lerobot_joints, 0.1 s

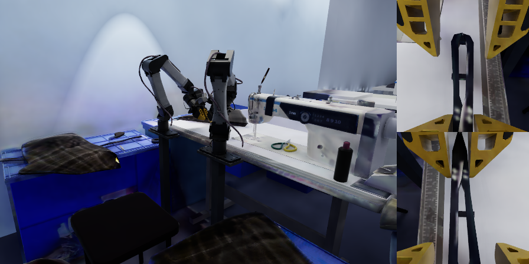R joints 35 76 43 -32 -31 -48, 183 6 97, -1 63 -78, 100 0 -1, 41. L joints -5 72 30 -38 57 76, 180 77 93, 3 -84 -53, -100 -6 2, 13. Camera -728 -972 410, 61 74 -28, 77 -63 1
{"right_j1.pos": 34.8, "right_j2.pos": 76.1, "right_j3.pos": 42.9, "right_j4.pos": -32.3, "right_j5.pos": -30.9, "right_j6.pos": -47.7, "right_grip.pos": 44, "left_j1.pos": -4.7, "left_j2.pos": 71.6, "left_j3.pos": 30.3, "left_j4.pos": -38.4, "left_j5.pos": 57.5, "left_j6.pos": 76.2, "left_grip.pos": 13}

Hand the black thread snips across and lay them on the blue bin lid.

{"right_j1.pos": 26.7, "right_j2.pos": 64.0, "right_j3.pos": 38.3, "right_j4.pos": -38.8, "right_j5.pos": -32.3, "right_j6.pos": -48.0, "right_grip.pos": 45, "left_j1.pos": 5.2, "left_j2.pos": 72.5, "left_j3.pos": 30.1, "left_j4.pos": -43.3, "left_j5.pos": 57.0, "left_j6.pos": 83.0, "left_grip.pos": 0}
